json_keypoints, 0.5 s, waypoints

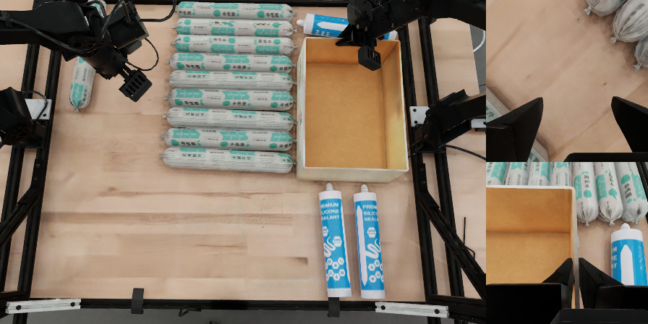R 201 -244 102, 2 63 -78, 100 -3 1, 3. L 124 236 75, 16 -11 -98, -68 -73 -3, 63. Camera -295 -23 915, 25 -1 -97, 1 -100 1
{"right": {"points": [198.6, -318.8, 195.2, 189.7, -243.3, 101.7, 213.0, -243.9, 101.9]}, "left": {"points": [104.3, 248.4, 193.2, 95.3, 205.6, 74.1, 151.7, 265.7, 76.8]}}

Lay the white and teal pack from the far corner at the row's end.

{"right": {"points": [198.6, -318.8, 195.3, 191.5, -243.3, 101.7, 211.4, -243.9, 101.9]}, "left": {"points": [159.6, 341.1, 185.6, 190.9, 297.1, 70.6, 201.2, 379.7, 71.9]}}
